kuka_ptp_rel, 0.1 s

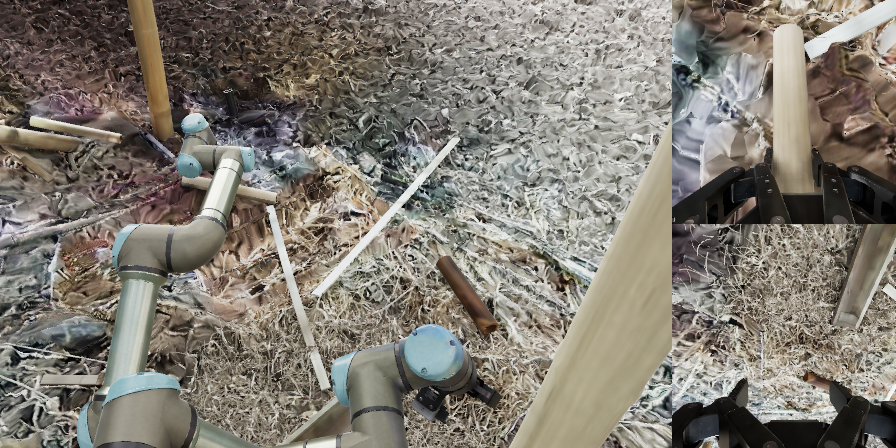R joints 44 -128 110 -96 -70 -41, 373 -259 413, 50 -1 -86, 0 100 -1, 88. L joints 127 -27 29 -103 -101 -84, 678 821 88, 26 -5 -96, -83 -52 -20, 42. Camera -211 -458 1352, 54 48 -69, 66 -75 0

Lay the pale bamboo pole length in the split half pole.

L: PTP_REL {A1 0.00, A2 0.13, A3 -0.38, A4 0.38, A5 -0.01, A6 -0.02}
L: GRIP(1.3)
